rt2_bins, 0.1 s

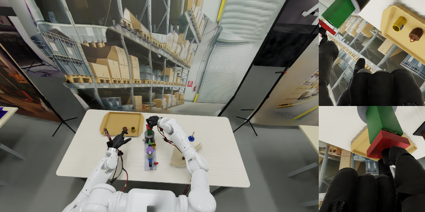R 578 69 258, -22 68 -70, -95 -31 0, 15, tips 18 -124 199, 17 -150 193, -3 -123 128, 10 -123 116, 29 -121 107. L 465 225 246, 55 -80 -26, 82 57 0, 45, tips -14 117 224, -9 169 206, -14 122 126, 0 125 114, 14 123 106. Camera -74 -20 1255, 66 1 -75, 5 -100 3

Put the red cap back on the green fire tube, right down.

0 128 128 127 127 128 127 232 128 128 128 128 128 128 128 128 128 128 128 128 128 128 128 128 128 128 128 128 128 124 128 128 128 128 128 128 128 128 128 128 128 128 128 128 128
